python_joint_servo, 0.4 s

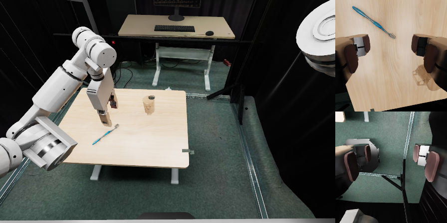R joints 7 106 -58 101 -120 -147 75, 253 -505 456, 0 2 -100, -3 -100 -2, 101. L joints -140 -96 130 -81 -19 120 -128, 623 292 141, 14 10 -98, 98 -14 13, 102. Torso joints 200. Base. Camera 63 -2 795, 67 -1 -74, -1 -100 1
right.servo_j([0.122, 1.859, -1.015, 1.770, -2.100, -2.561, 1.301])
right.gripper.move(0.101)
left.servo_j([-2.436, -1.673, 2.274, -1.421, -0.340, 2.086, -2.228])
left.gripper.move(0.102)
torso.move(0.200)
base.move(0.000, 0.000, 0.000)

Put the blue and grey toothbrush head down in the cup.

left.servo_j([-2.377, -1.661, 2.143, -1.494, -0.287, 2.179, -2.484])
